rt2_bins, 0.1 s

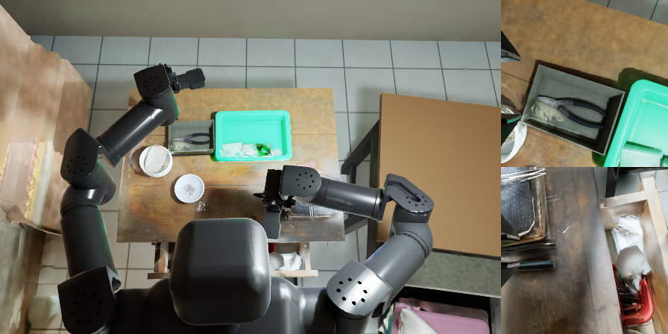R 295 -158 74, -3 -19 -98, 18 96 -19, 18. L 581 196 167, 0 0 -100, -94 -34 0, 50. Camera 57 -42 1259, 30 -1 -95, -1 -100 1

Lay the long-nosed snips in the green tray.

0 127 130 120 127 129 130 213 128 128 128 128 128 128 135
